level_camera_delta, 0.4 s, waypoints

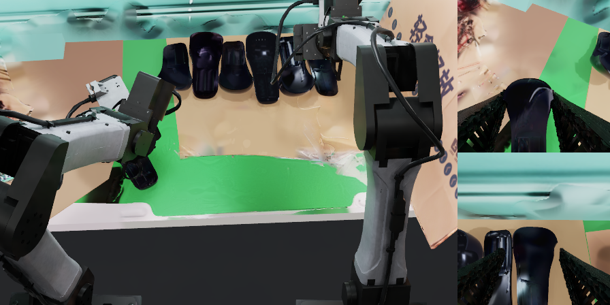R 185 886 774, -3 78 62, 100 1 5, 83. L -200 890 574, -33 74 58, 87 0 50, 66. Camera 931, 0 86 51, 100 0 0

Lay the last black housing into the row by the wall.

R500430460506501500501 L490450560499514497482
